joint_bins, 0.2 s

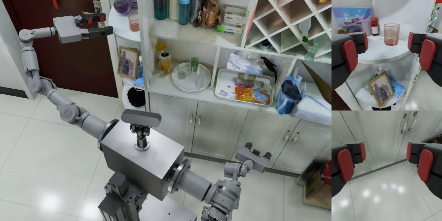R joints 105 -90 71 89 -13 -58 -157, 715 -414 -523, 76 -2 -65, -3 -100 0, 106. L joints -30 6 -5 -41 39 -86 -115, 630 645 79, 83 -52 -17, -54 -84 -5, 106. Torso joints 567. Base. Head 22 28. Camera -463 -468 1315, 49 32 -81, 54 -84 0

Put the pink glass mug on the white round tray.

128 128 128 128 128 128 128 255 140 131 133 118 115 144 130 255 128 128 128 128 128 128
